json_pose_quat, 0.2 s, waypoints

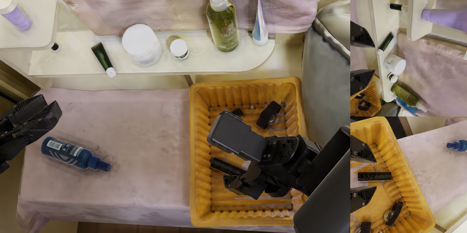R 296 -144 79, 14 48 -87, 92 -39 -6, 43. L 365 169 209, 73 -54 -42, -41 -84 36, 41. Camera 144 -202 866, 29 21 -93, 6 -98 -20
{"right": {"position": [0.296, -0.144, 0.079], "rotation": [0.167, -0.809, -0.528, -0.196], "gripper": 0.043}, "left": {"position": [0.365, 0.169, 0.209], "rotation": [0.268, 0.837, -0.094, 0.468], "gripper": 0.041}}

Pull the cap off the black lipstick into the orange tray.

{"right": {"position": [0.300, -0.130, 0.057], "rotation": [0.168, -0.809, -0.528, -0.196], "gripper": 0.042}, "left": {"rotation": [0.261, 0.840, -0.092, 0.467], "gripper": 0.040}}
